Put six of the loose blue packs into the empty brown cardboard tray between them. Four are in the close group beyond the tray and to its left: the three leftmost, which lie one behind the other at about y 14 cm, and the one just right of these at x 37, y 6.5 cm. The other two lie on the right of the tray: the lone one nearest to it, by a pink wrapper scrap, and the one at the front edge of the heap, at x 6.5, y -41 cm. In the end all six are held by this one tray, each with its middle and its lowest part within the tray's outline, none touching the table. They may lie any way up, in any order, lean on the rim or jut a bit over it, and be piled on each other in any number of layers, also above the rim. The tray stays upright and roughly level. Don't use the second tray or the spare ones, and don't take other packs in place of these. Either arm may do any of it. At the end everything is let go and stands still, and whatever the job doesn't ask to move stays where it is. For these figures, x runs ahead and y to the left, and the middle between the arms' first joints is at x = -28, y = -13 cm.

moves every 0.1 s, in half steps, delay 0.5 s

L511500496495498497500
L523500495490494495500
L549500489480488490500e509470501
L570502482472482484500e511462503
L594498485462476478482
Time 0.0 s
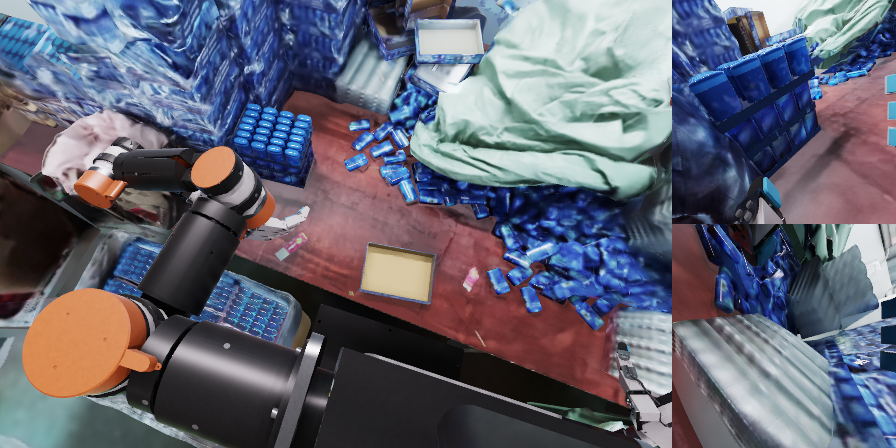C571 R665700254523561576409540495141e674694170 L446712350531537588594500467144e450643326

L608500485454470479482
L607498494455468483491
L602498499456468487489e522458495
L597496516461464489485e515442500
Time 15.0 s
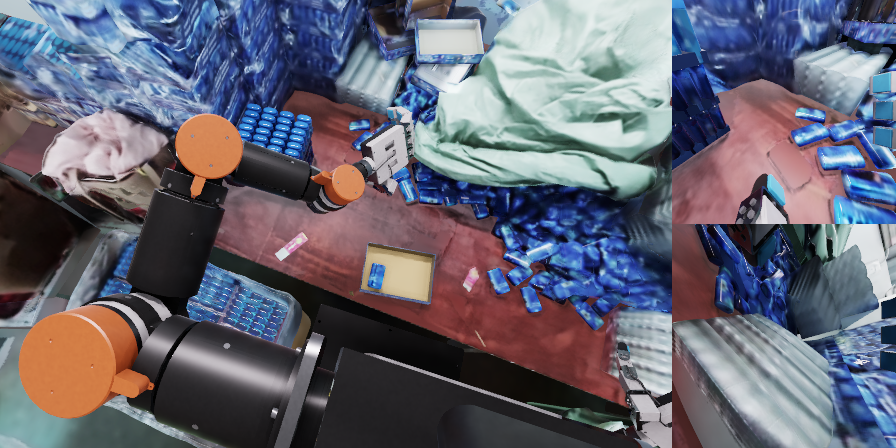C571 R665700254523561576409540495141e674694170 L521720382442561555554479581126e445634334

L499510498
L500508500
L500506500
L500506500
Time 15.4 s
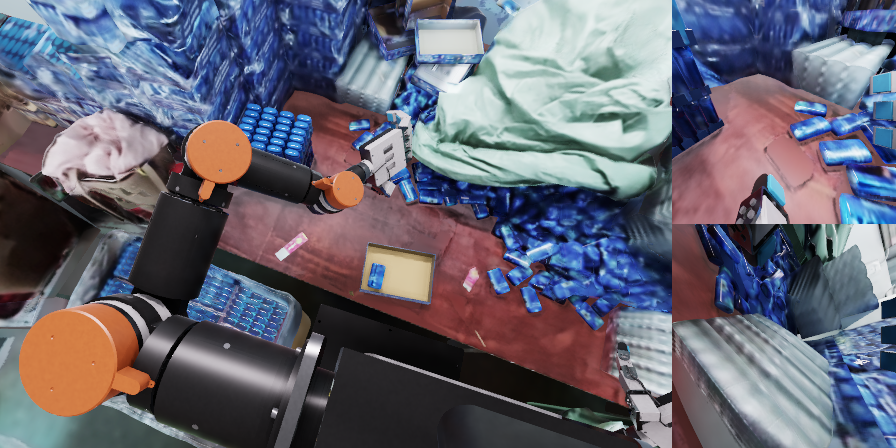C571 R665700254523561576409540495141e674694170 L521724382442561555555479581126e446637333

L492504502500506500495
L483502505500512500495
L486502509502512499486
L495502510502510499490e484498503
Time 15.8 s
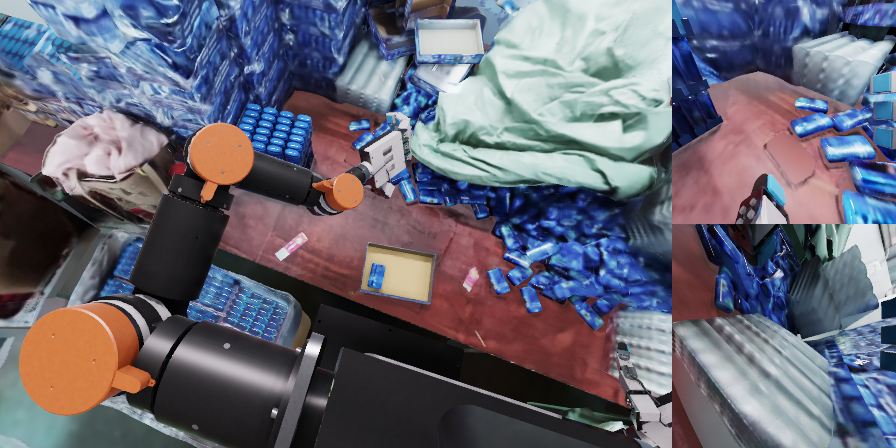C571 R665700254523561576409540495141e674694170 L521726382442561555555479581126e445639333

L499504511500510500490e492496502
L500502515502510499489
L501504516500508500485
L505506515500508500490
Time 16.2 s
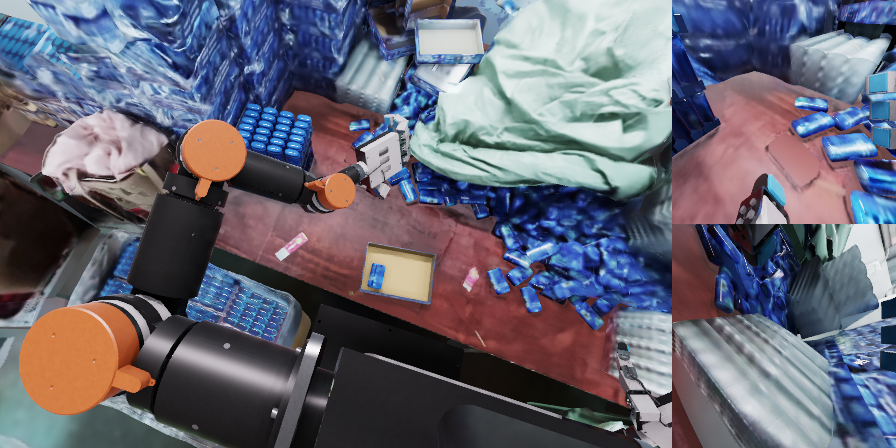C571 R665700254523561576409540495141e674694170 L519726383447560559560478577111e442639334

L507504517500508500486
L509506514498508501491
L505502509
Le508496500
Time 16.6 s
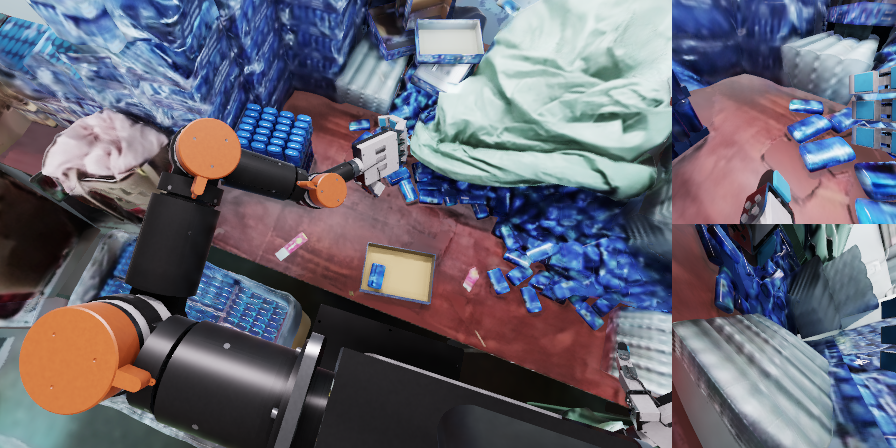C571 R665700254523561576409540495141e674694170 L519727386451561563566478572091e439640335

Le508494500
hold
hold
hold
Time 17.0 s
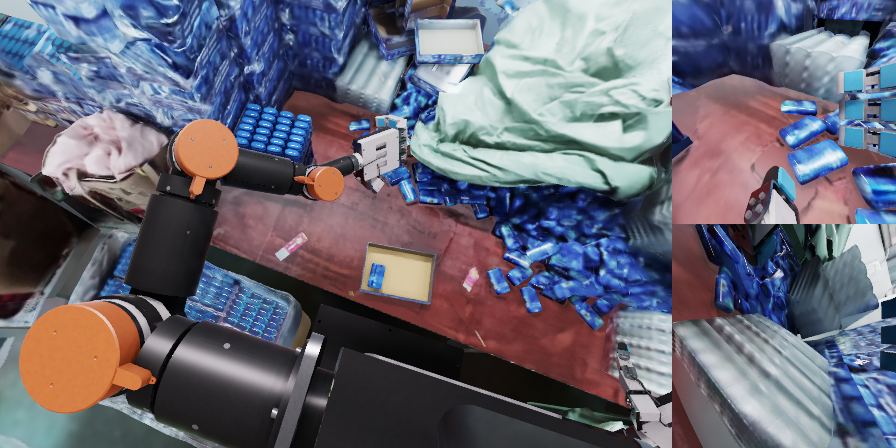C571 R665700254523561576409540495141e674694170 L521728389454561565569478569071e437642335

L505504503499498503490
L509508503499496503490
L508506504500498500493
L505504503
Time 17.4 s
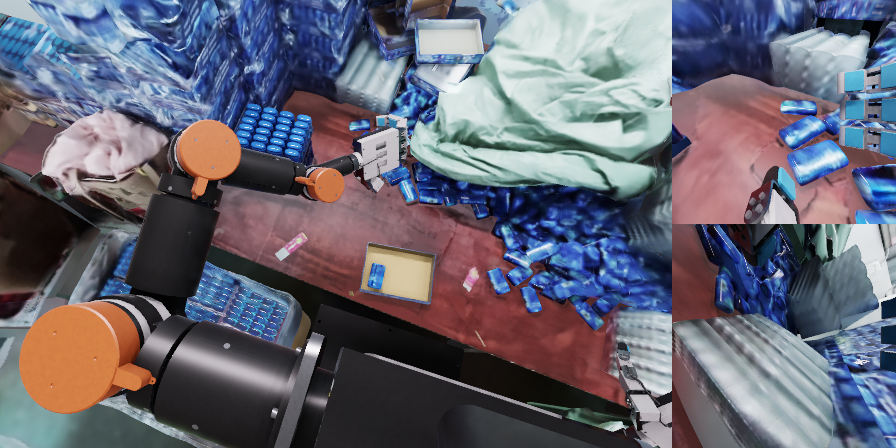C571 R665700254523561576409540495141e674694170 L521728389454561565569478569071e439641335

L503502501500500500483
L502500499500500500486
L499498498
L500496500
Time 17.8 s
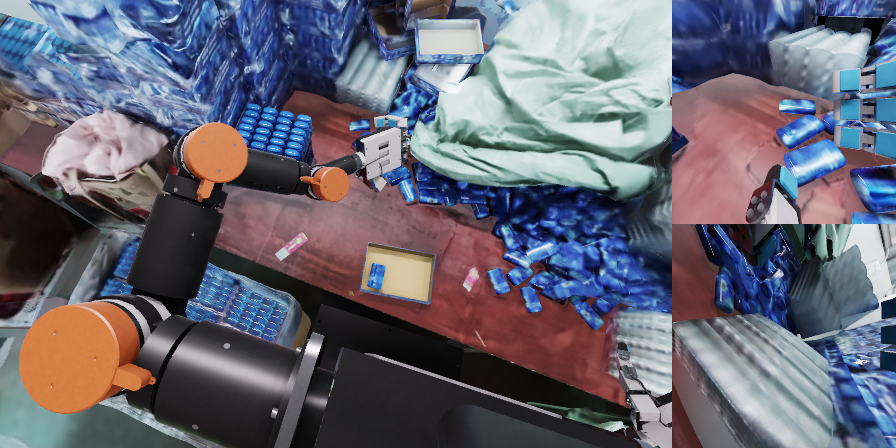C571 R665700254523561576409540495141e674694170 L522729389453561564568479570060e441641334

L500482500
L500468500
L501458502
L501456502
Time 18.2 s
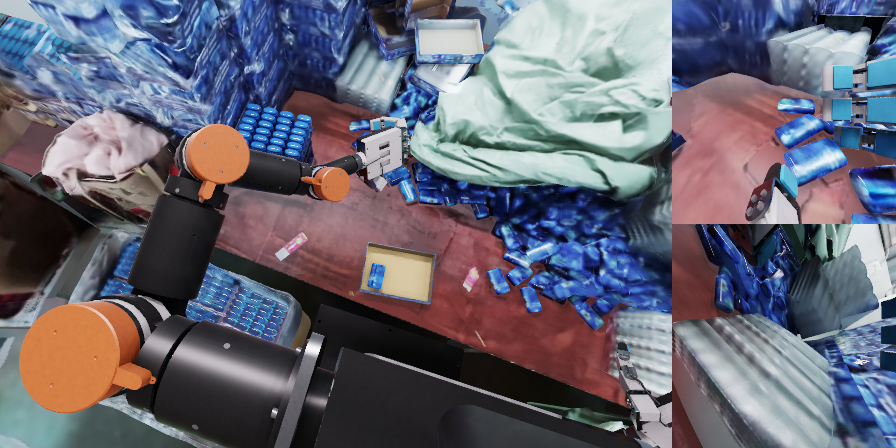C571 R665700254523561576409540495141e674694170 L522729389453561564568479570044e441641334

L501464502
L499476503
L498488501
hold
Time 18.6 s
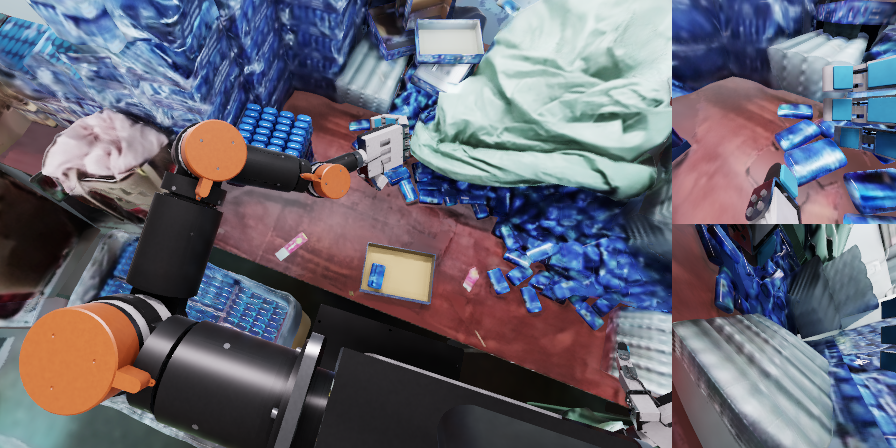C571 R665700254523561576409540495141e674694170 L522723389453561564568479570044e441636334

hold
hold
L497496490497504505500
L495490478496508508500
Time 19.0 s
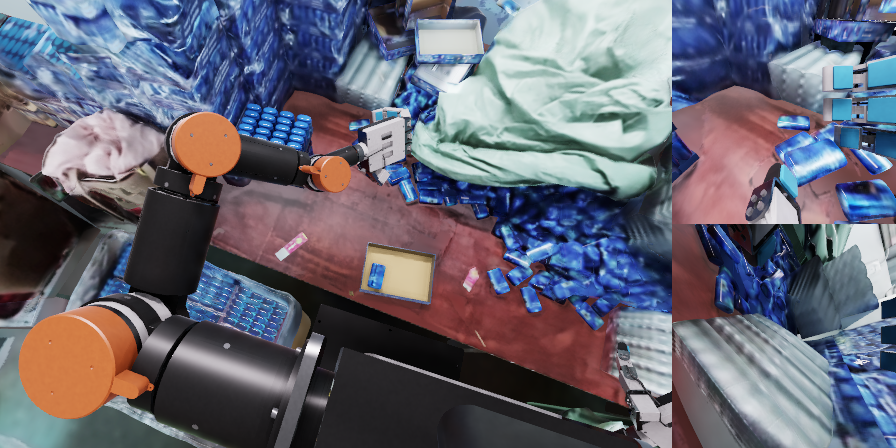C571 R665700254523561576409540495141e674694170 L522718389453561564568479570044e441630335

L489478451490518516500
L484470428484528524500
L489464405481540525500
L495466384475548527500
L508476380474550519500
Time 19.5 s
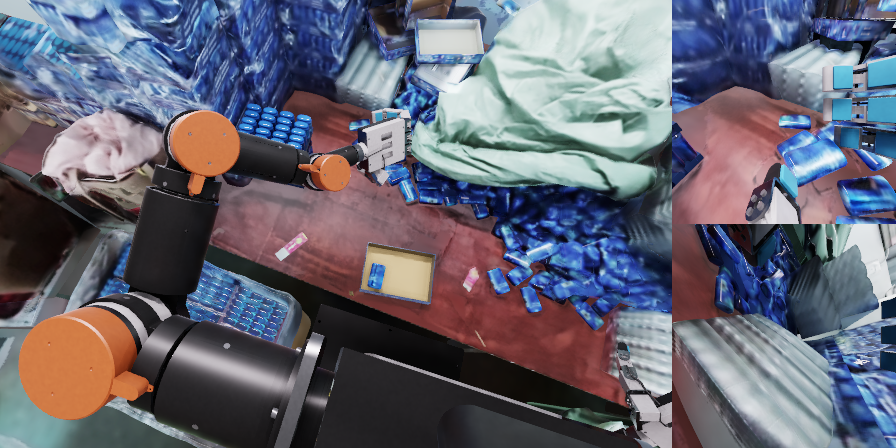C571 R665700254523561576409540495141e674694170 L522717387453561564571482568044e441625334

L521488380474552510500
L528500376475554501500
L532504377479554494500
L532508375482550489500
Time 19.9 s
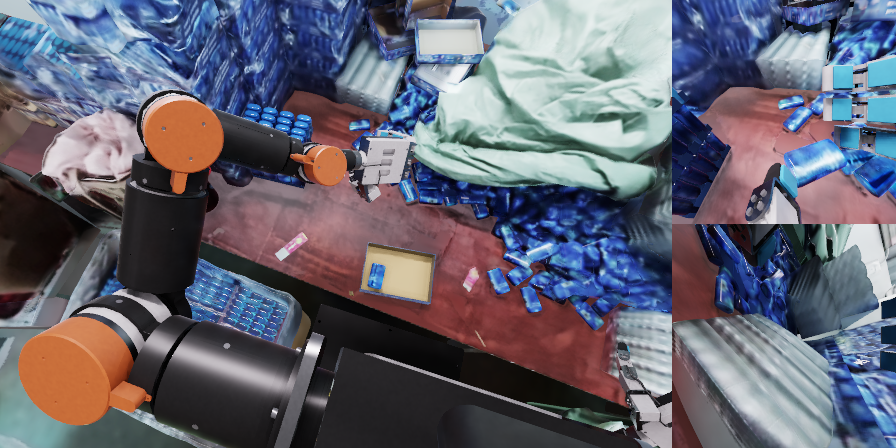C571 R665700254523561576409540495141e674694170 L519712365460563567589508545044e439612332

L532510375485548486500
L527520385489544485500
L522526397493540483500
L512540439495522491500
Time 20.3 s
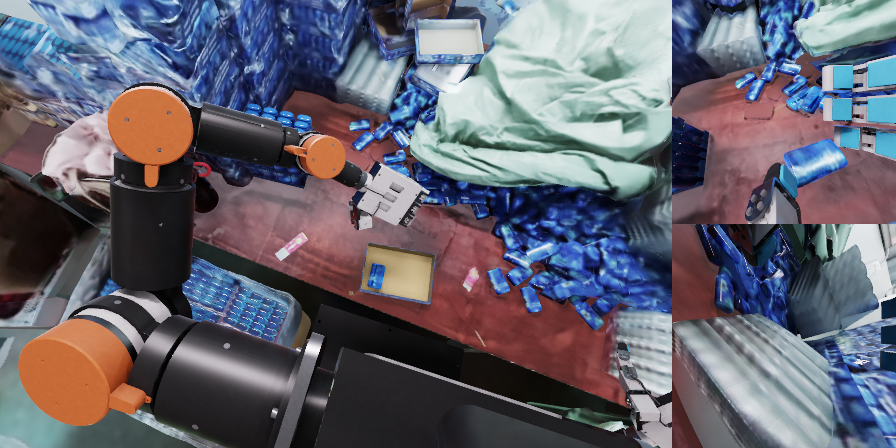C571 R665700254523561576409540495141e674694170 L525711338487574566599515503044e435614334

L504554480497506499500e524528497
L500544494e523508495
L497532499
L498520501
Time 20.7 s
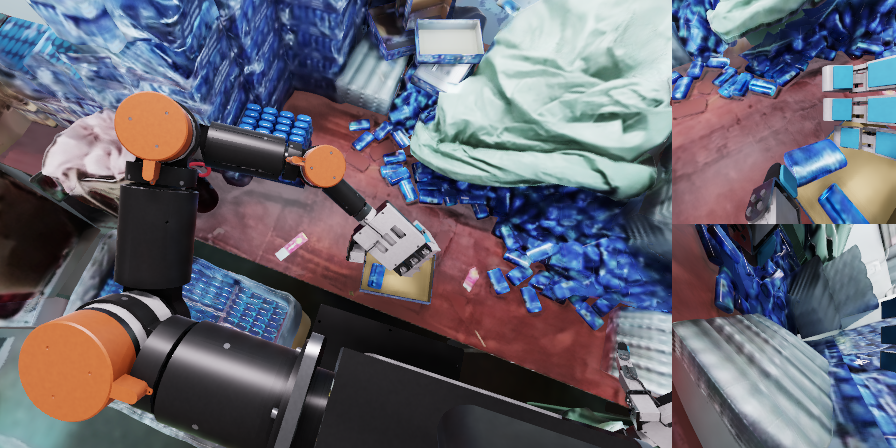C571 R665700254523561576409540495141e674694170 L531714313518578560595503468044e434628336

L499512498
L499506498e512490498
Le510486499
hold
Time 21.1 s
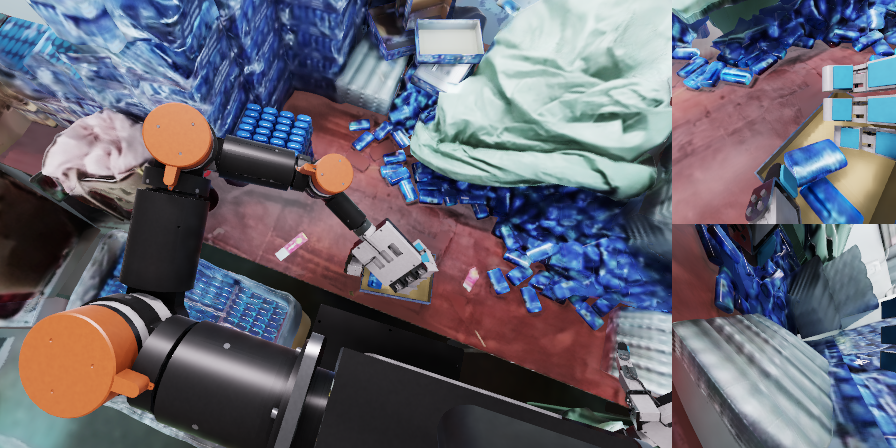C571 R665700254523561576409540495141e674694170 L531723311520579558594501466044e437635336

hold
hold
L500498500500500500520
L500494500500500500520
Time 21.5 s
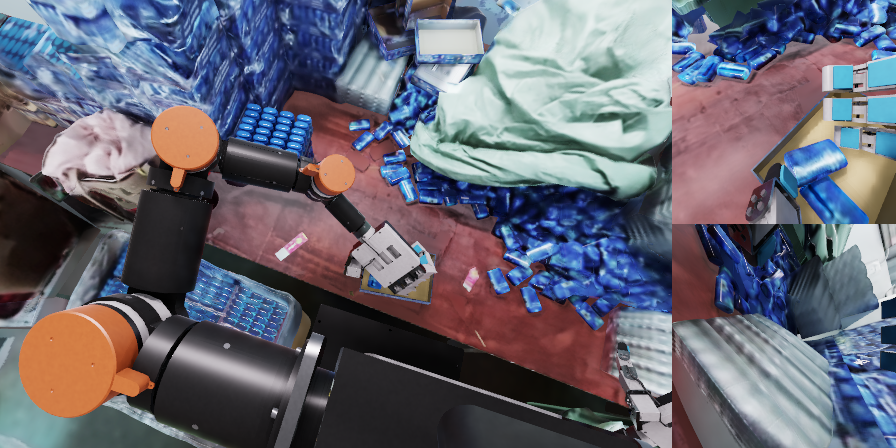C571 R665700254523561576409540495141e674694170 L531725311520579558594501466044e438635335

L500492500500500500514
L501492502500500500508
L501484502e511468496
L500474500e513458496
L497454518502490499500
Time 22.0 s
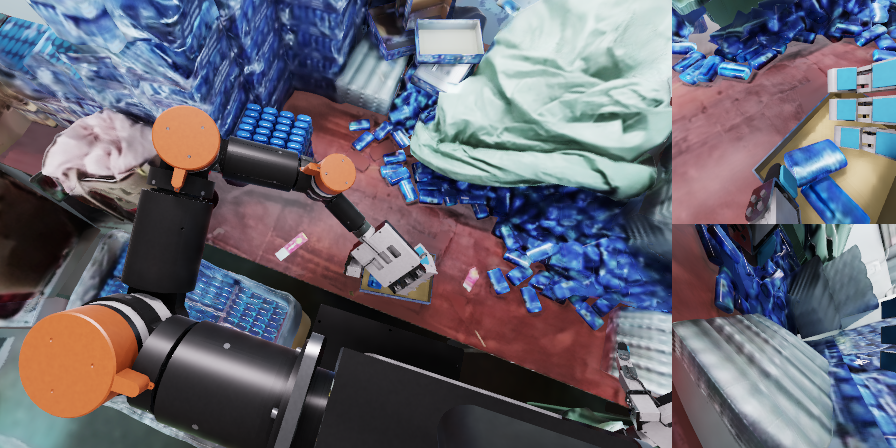C571 R665700254523561576409540495141e674694170 L531724311520579558594502466058e439634335

L498436534501482496500
L492448576503462491513
L485466612507442487513
L476476619505438490515
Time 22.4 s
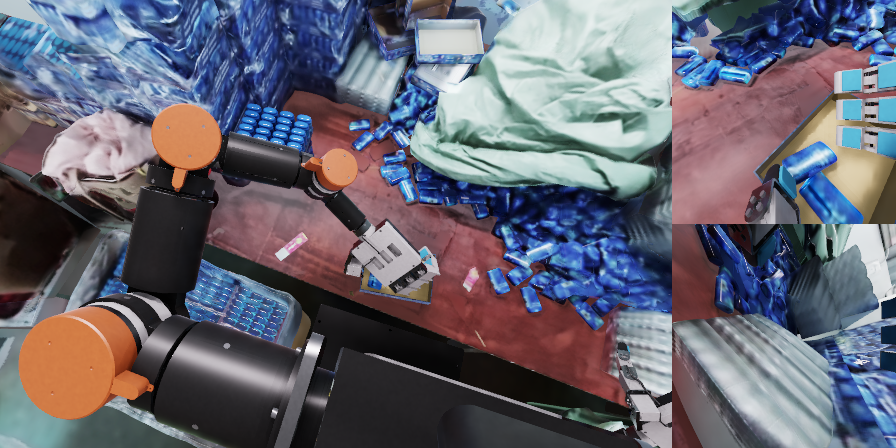C571 R665700254523561576409540495141e674694170 L531721311520579558594501466064e438629335

L471482616505438490510
L469490615506436492513
L465496609507436496510
L463504608510438497513
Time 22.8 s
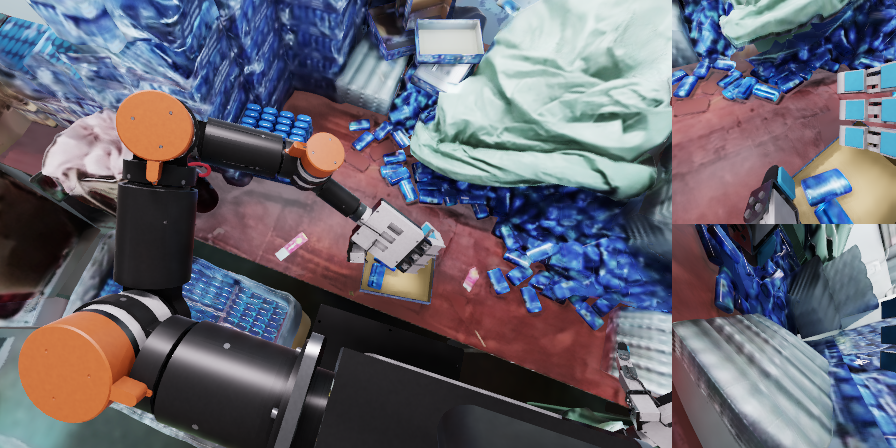C571 R665700254523561576409540495141e674694170 L529711327507576564600496494075e430623336

L463512608510438499510
L463522608511438503508
L462530606514440504505
L469532587514450504500
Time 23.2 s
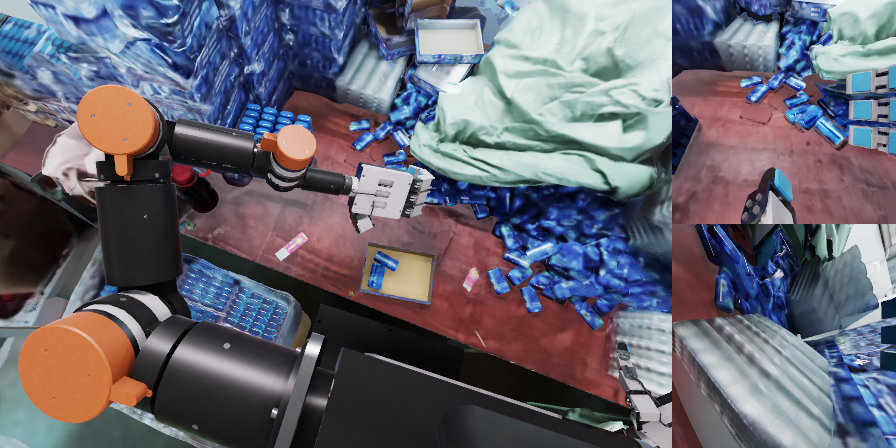C571 R665700254523561576409540495141e674694170 L523708353478573565590490542092e421626337

L474532571514458504500e575512493
L483524547509472503500e569488493
L491510530508486506500
L494504514505494503500
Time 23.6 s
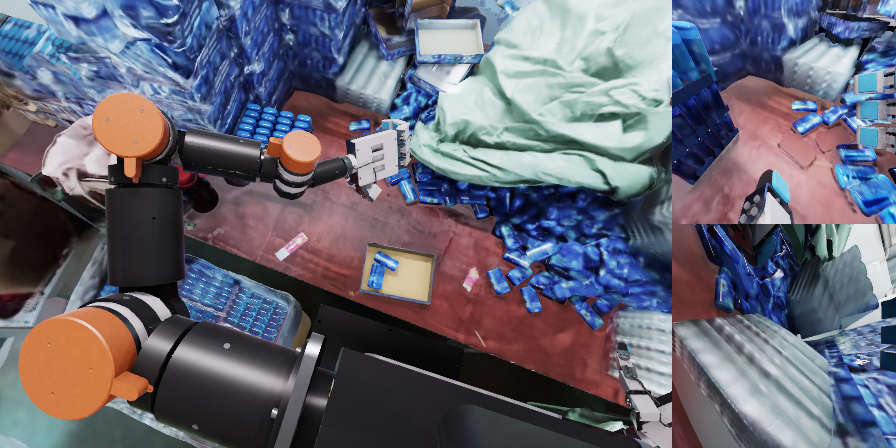C571 R665700254523561576409540495141e674694170 L514712378448566554561484578103e425633337

hold
Le508492500
Le508490500
hold
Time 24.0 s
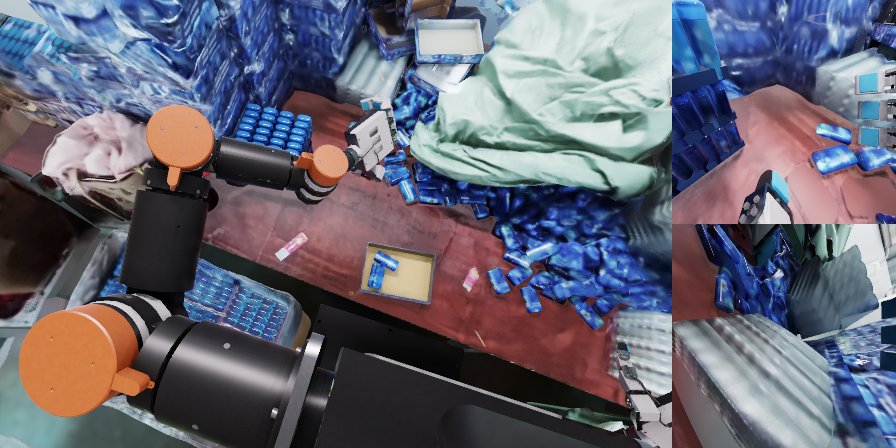C571 R665700254523561576409540495141e674694170 L510717389435561546543479588103e435636336

hold
hold
hold
hold
